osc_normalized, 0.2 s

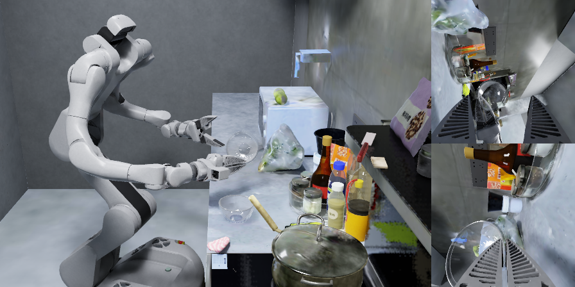R 528 -2 152, 52 85 -11, 2 -14 -99, 6. L 373 155 214, 87 -45 20, -25 -5 97, 119. Camera 1023 -1664 864, -32 88 -34, 94 34 0

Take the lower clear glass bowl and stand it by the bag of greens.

[-0.026, 0.045, -0.031, -0.168, -0.081, 0.082, 1.00, -0.061, 0.051, 0.121, 0.004, -0.004, 0.028, -0.99]
